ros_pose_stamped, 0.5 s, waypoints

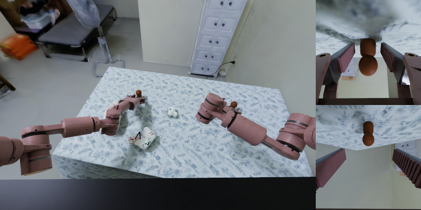R 551 -389 100, 57 -67 -48, 77 64 1, 81. L 678 114 21, 79 -21 -58, 26 97 0, 50. Base. Head 0 52. Camera 60 0 722, 62 0 -78, -1 -100 0
right_pose: {position: {x: 0.5511, y: -0.3887, z: 0.1001}, orientation: {x: 0.367, y: 0.779, z: -0.211, w: 0.463}}
right_gripper: {position: 0.0807}
left_pose: {position: {x: 0.6784, y: 0.1141, z: 0.0206}, orientation: {x: 0.116, y: 0.882, z: -0.058, w: 0.454}}
left_gripper: {position: 0.0497}
base: {forward: 0.0000, left: 0.0000, turn_left: 0.000}
head: {pan: 0.000, tilt: 0.905}

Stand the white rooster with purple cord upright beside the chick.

right_pose: {position: {x: 0.5511, y: -0.3885, z: 0.1002}, orientation: {x: 0.367, y: 0.779, z: -0.210, w: 0.463}}
right_gripper: {position: 0.0812}
left_pose: {position: {x: 0.6647, y: 0.1144, z: 0.0411}, orientation: {x: 0.116, y: 0.881, z: -0.059, w: 0.456}}
left_gripper: {position: 0.0814}
base: {forward: -0.0002, left: -0.0001, turn_left: 0.000}
head: {pan: 0.000, tilt: 0.903}
